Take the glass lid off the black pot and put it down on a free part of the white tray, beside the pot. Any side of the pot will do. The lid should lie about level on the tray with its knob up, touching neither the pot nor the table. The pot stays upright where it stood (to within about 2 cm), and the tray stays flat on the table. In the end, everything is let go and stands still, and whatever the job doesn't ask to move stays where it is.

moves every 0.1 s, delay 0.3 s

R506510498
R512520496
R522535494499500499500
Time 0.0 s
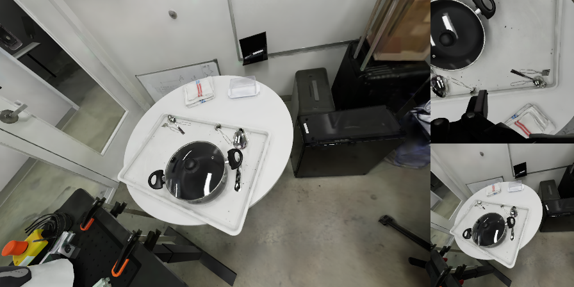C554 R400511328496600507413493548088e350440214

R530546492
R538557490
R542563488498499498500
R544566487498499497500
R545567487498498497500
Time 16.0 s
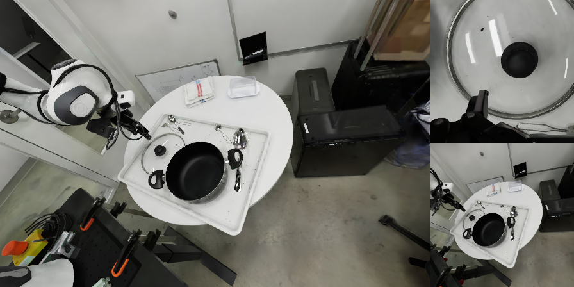C554 R387617353500600499412500548088e369462286

hold
hold
hold
hold
hold
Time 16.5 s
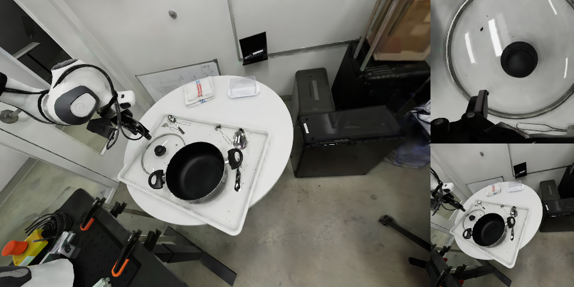C554 R387617353500600499412500548088e369462286

hold
hold
hold
hold
hold
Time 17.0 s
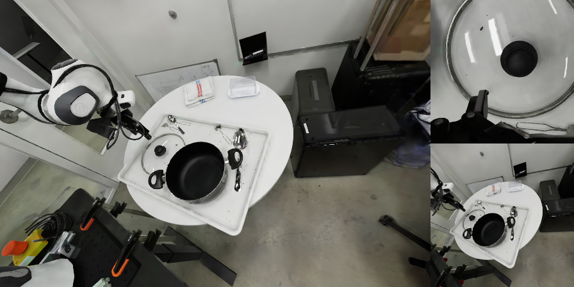C554 R387617353500600499412500548088e369462286

done
